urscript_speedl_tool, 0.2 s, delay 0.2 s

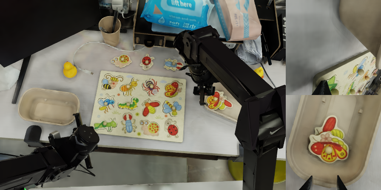R 219 776 360, 39 92 -7, -16 -1 -99, 24. L -143 831 242, 16 76 63, -15 -61 78, 0. Camera 850, 2 91 40, 100 -2 0

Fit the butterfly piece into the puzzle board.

speedl(in_tool([0.026, -0.002, 0.012, -0.02, 0.05, 0.01]), a=5) # right
rq_move(183) # right
speedl(in_tool([0.000, 0.000, 0.000, 0.00, 0.00, 0.00]), a=5) # left
rq_move(255) # left
